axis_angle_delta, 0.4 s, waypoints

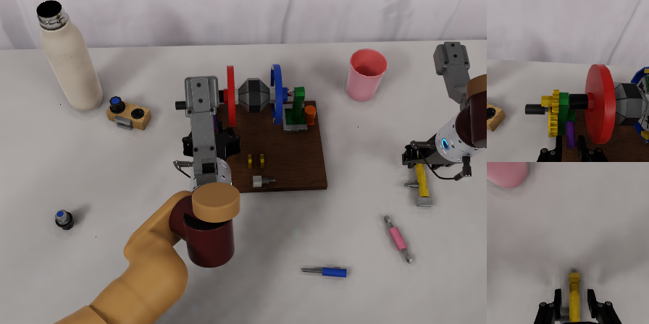R 594 -283 28, 29 -3 -96, -12 -99 0, 31. L 661 63 62, 87 -1 -49, -1 -100 1, 19. Camera 172 42 774, 51 -3 -86, -6 -100 0

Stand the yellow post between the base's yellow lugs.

right position: 0.1 0.0 -1.3; gripper: 1.8
left position: -0.1 -0.1 -0.2; rotation: 0.14 0.90 -0.41 0.2; gripper: 1.9
